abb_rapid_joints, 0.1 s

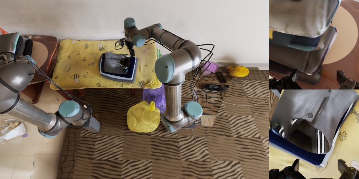R joints 118 -64 87 -113 -90 99, 515 19 203, 1 1 -100, 95 31 1, 88. L joints 137 -82 120 -151 -100 202, 321 874 214, 39 16 -90, 40 -92 1, 87. Camera -277 -23 1168, 42 0 -91, 1 -100 0
T_ROB_R: MoveAbsJ [117.6,-64.0,86.5,-112.9,-89.9,99.4], vmax, fine, tool0;
T_ROB_R: g_MoveTo 87.6;
T_ROB_L: MoveAbsJ [137.3,-81.7,119.8,-151.5,-99.9,201.5], vmax, fine, tool0;
T_ROB_L: g_MoveTo 87.2;

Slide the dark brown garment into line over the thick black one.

T_ROB_R: MoveAbsJ [117.5,-64.9,86.4,-111.8,-89.9,99.3], vmax, fine, tool0;
T_ROB_R: g_MoveTo 87.2;
T_ROB_L: MoveAbsJ [137.8,-82.9,120.7,-151.0,-100.1,202.0], vmax, fine, tool0;
